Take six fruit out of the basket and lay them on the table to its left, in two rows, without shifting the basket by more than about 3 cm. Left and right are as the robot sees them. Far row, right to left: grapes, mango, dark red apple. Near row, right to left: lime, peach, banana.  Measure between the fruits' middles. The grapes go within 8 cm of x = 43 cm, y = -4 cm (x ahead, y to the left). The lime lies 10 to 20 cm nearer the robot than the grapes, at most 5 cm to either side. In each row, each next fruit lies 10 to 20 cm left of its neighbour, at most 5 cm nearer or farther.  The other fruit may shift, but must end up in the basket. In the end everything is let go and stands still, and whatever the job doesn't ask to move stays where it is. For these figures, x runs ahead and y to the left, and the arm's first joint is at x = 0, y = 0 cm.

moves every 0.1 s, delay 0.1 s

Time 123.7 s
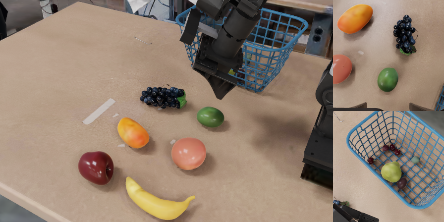C539 R534621421464591519519487597074

R500494500
R498494501
R497495502
R498498501
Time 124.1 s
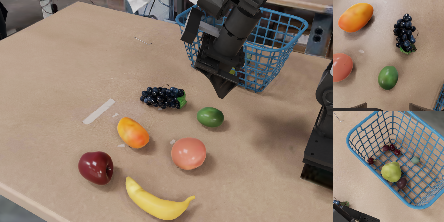C539 R534620421465592519519487597074

hold
hold
hold
hold
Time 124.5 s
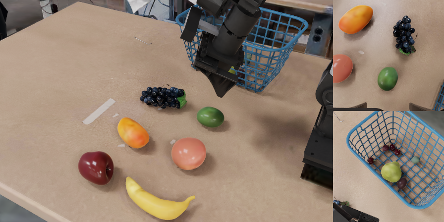C539 R534620421464591519519487597074

hold
hold
hold
hold
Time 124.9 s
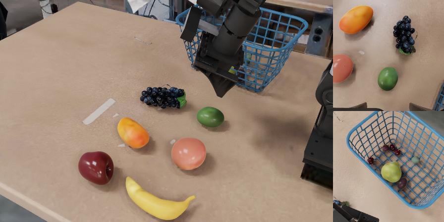C539 R534620421464591519519487597074

hold
hold
hold
hold
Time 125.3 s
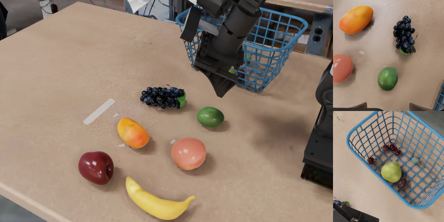C539 R534620421464591519519487597074

done
